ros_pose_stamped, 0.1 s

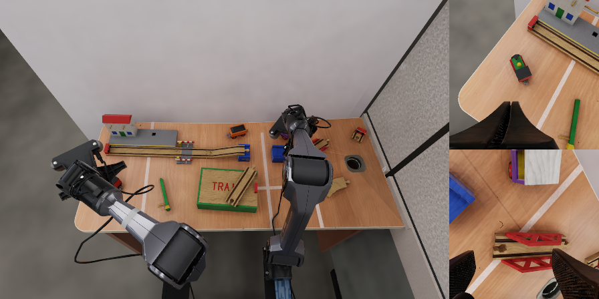R 383 -277 79, 17 -35 -92, 69 -63 37, 75. L 187 356 219, 39 25 -88, 54 -84 0, 1. Camera -130 13 921, 50 -1 -86, -2 -100 0
right_pose: {position: {x: 0.3829, y: -0.2768, z: 0.0792}, orientation: {x: 0.902, y: 0.384, z: 0.011, w: 0.199}}
right_gripper: {position: 0.0745}
left_pose: {position: {x: 0.1873, y: 0.3562, z: 0.2188}, orientation: {x: -0.931, y: -0.274, z: -0.230, w: 0.069}}
left_gripper: {position: 0.0012}

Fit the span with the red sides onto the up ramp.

right_pose: {position: {x: 0.3852, y: -0.2944, z: 0.0781}, orientation: {x: 0.801, y: 0.555, z: -0.022, w: 0.223}}
right_gripper: {position: 0.0748}
left_pose: {position: {x: 0.1874, y: 0.3562, z: 0.2189}, orientation: {x: -0.931, y: -0.274, z: -0.230, w: 0.070}}
left_gripper: {position: 0.0014}
